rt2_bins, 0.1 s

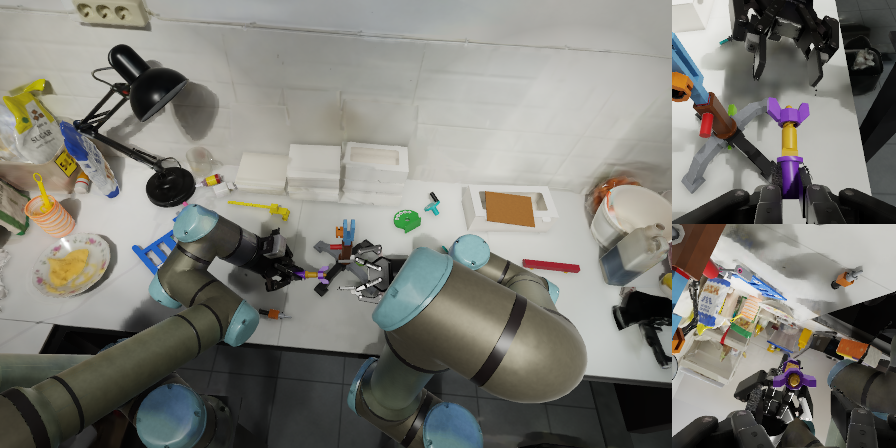R 334 -43 198, -4 100 -9, -90 -7 -43, 58. L 334 69 186, 10 -58 -81, -99 -2 -11, 15. Camera -96 -38 1053, 56 2 -83, 6 -100 2

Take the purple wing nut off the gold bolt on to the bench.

0 129 130 127 128 128 128 87 128 128 128 128 128 128 255
